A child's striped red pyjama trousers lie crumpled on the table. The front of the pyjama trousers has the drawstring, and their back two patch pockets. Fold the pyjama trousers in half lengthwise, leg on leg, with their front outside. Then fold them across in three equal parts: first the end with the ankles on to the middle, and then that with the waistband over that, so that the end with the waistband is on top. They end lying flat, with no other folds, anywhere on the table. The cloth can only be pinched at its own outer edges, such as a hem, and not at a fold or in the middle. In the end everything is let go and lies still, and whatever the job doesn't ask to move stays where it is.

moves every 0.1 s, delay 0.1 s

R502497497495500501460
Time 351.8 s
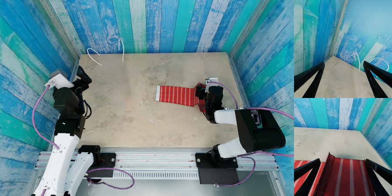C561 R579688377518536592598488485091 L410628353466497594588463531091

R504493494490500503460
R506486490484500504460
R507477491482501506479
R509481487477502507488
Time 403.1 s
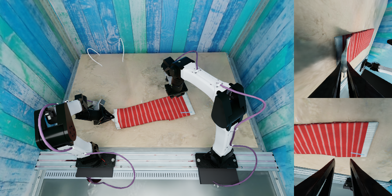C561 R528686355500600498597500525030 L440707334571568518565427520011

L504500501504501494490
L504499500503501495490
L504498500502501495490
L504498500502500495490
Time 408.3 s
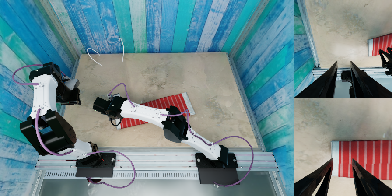C561 R451699338488591540597501526038 L399674340504600507600495504030

R487499502507501502500 L478498496493503506500
R491501500506501500500 L479498495493502505500
R491500500506501501500 L479499494493502505500
R490500500506501501500 L480499494493502505500
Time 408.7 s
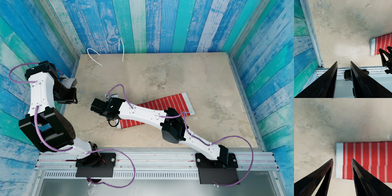C561 R448700338486589543597503525038 L396673341504600507600496502030

R493500500505501500500 L482500494493502505500
R494500501505501500500 L485500494494501505500
R498500502504501499500 L487501494494500505500
R500500501504501499500 L488501494494500505500
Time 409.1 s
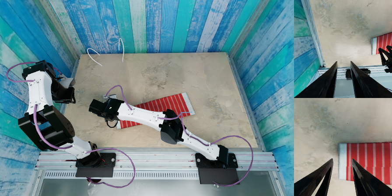C561 R446700338485589544597504525038 L394672341504600506600496500030

R499499502504500499500 L488501494494500505500
R499499502504500499500 L488501494494499505500
R499500501504500499500 L490501495495499504500
R498500500503500500500 L493501495496499503500
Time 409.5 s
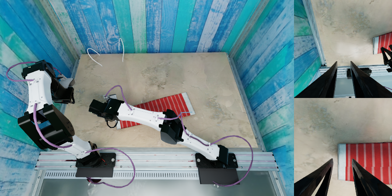C561 R446699338486588545597503525038 L392672341502600503600498500030

L496500497
R500502501 L498500498
R500503501
R500502501
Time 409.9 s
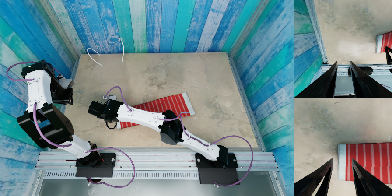C561 R446699338487587547597501525038 L391673340500600500600500500030

hold
R498498502
R499498502
R499498501
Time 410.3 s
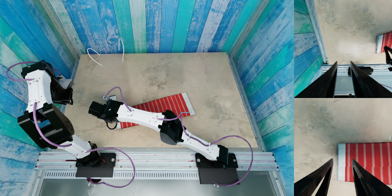C561 R446700338487587547597501525038 L391673340499600500600501500030

R500498501
R499495501
R500495501
R496504494501501500500
R492512489
R491515487
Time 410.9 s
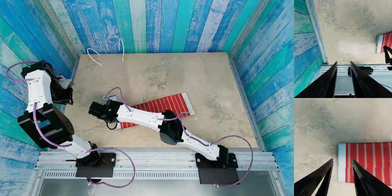C561 R446701338487587547597501525038 L391673340499600500600501500030

R492521488
R494523492
R497524497
R499522499
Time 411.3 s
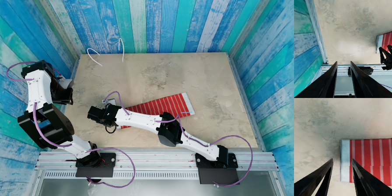C561 R444705335487587547597501525038 L391673340499600500600501500030

R499519499
R498517499
R498515499
R498513499
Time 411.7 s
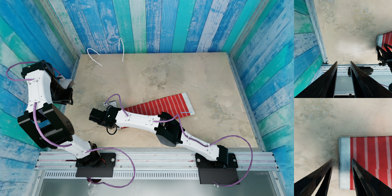C561 R444710335487587547597501525038 L391673340499600500600501500030

R500515499
R500512499
R499507499
R499505499
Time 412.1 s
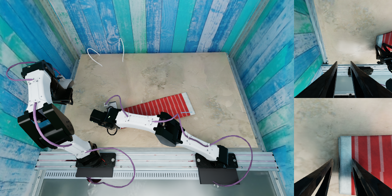C561 R444712335487587547597501525038 L391673340499600500600501500030

R500506499
R500506499
R501506499
R501506498
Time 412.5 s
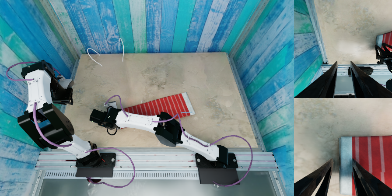C561 R444712335486587547597502525038 L391673340499600500600501500030

R501506498
R501506498
R501506498
R501505498
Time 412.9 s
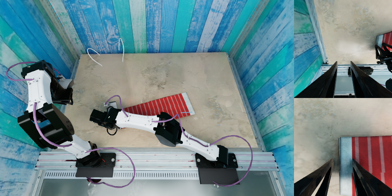C561 R444712335487587548597502524038 L391673340499600500600501500030

R501504498
R501504498
R501504498
R501504498
R501504498
R501504498
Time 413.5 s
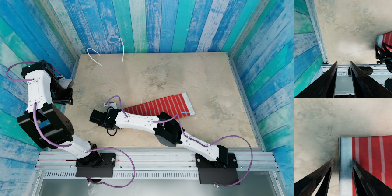C561 R444712335487586549597501524038 L391673340499600500600501500030

R501504498
R501504498
R501503498
R501503498
R501503498499500499462
R501503498499500499463
R501504498498500498483
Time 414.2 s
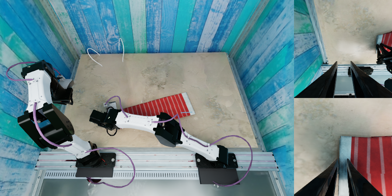C561 R443712335486586549597502524015 L391673340499600500600501500030

R502503500499501498489
R502502500499501499489
R503502499499500499489
R503503499
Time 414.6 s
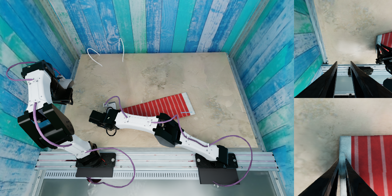C561 R443712335486586549597502524012 L391673340499600500600501500030

R503502499
R503502499
R503502499
R503502499
R503502499
R503502499
R503502499
R503502499
R503502499
R503502499
R503502499
R503502499
R503493499
R503484499
R503475499
R502467500
R500468501
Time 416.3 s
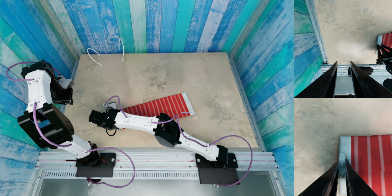C561 R444712334488587547597500524012 L391673340499600500600501500030

R499470503
R499473504503501503490
R496474506503501504490
R495473506504501505490
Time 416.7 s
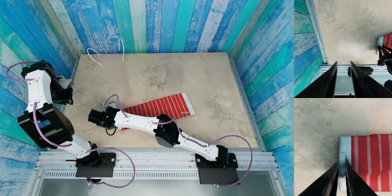C561 R445711333491589545597497525012 L391673340499600500600501500030

R494473507504501505490
R495476506504501505490
R495477506504501505490
R497483506504501503490
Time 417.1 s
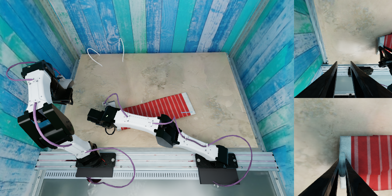C561 R444709333490589545597499524012 L391673340499600500600501500030

R497484505504501503490
R497484505503500503490
R498489503502500502490
R498490502
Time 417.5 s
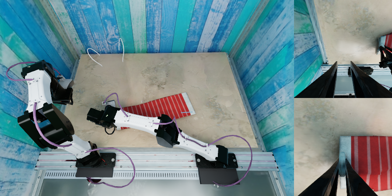C561 R444707334489588547597499524012 L391673340499600500600501500030

R498490502
R498491501
R498494501
R499497501
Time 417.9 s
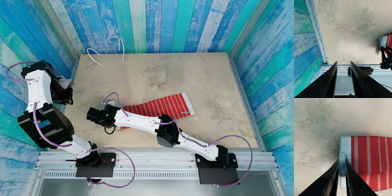C561 R444705335488587548597500524012 L391673340499600500600501500030

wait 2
R500502500
R501502500
R501502500
R500502500
R500502499
R500502499
R500502500
R500502500
R493503501499501504490
R486502502498502509490
R476503504497503515490
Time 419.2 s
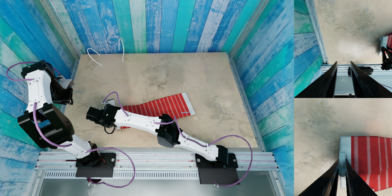C561 R443704335488587548597501524012 L391673340499600500600501500030

R467504504495503520490
R462505504493504524490
R459504506492505526490
R458505506492506528490
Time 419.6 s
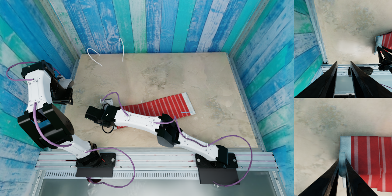C561 R436704335476585547596515522012 L391673340499600500600501500030

R457504506493506528490
R465506503494504522490
R466502503495503521490
R468504503495503519490
